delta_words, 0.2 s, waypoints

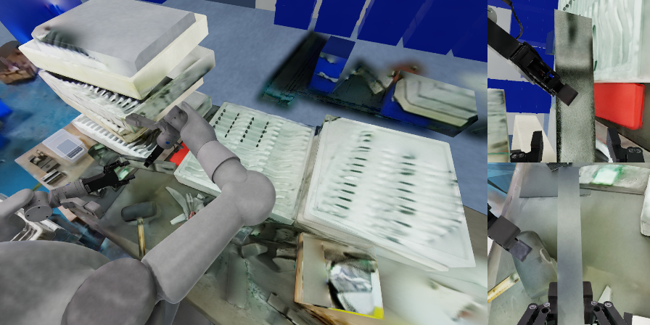R -362 658 415, -66 74 -13, 20 34 92, 20. L -428 651 371, 74 25 62, -2 93 -36, 59. Camera 888, 1 85 53, 100 -1 0

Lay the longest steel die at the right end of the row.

R left 2 down 1 near 5 tipnear 1 close 20 L right 0 tipaway 0 open 1
